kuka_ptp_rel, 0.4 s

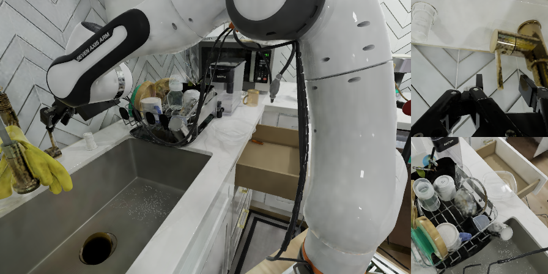R joints 12 20 22 -104 1 162 -14, 654 436 153, 46 44 -78, -69 72 0, 49. Camera -103 368 426, 75 -47 -46, -53 -85 0

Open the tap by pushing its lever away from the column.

PTP_REL {A1 -0.59, A2 0.21, A3 0.68, A4 0.17, A5 -0.83, A6 -0.06, A7 0.63}
GRIP(49.7)
